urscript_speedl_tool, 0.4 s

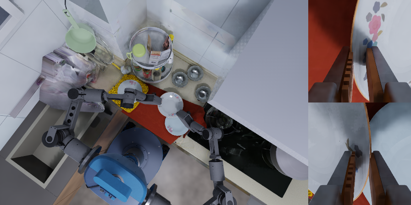R 158 1237 109, -41 81 42, 56 59 -59, 9. L 25 1236 184, 54 83 -11, 82 -55 -14, 8. Camera 1308, 0 99 15, 100 0 0

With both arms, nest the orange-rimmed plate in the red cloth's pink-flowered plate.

speedl(in_tool([-0.074, 0.153, -0.113, 0.00, 0.00, 0.00]), a=5) # right
rq_move(255) # right
speedl(in_tool([-0.173, 0.092, 0.067, 0.00, 0.00, 0.00]), a=5) # left
rq_move(255) # left
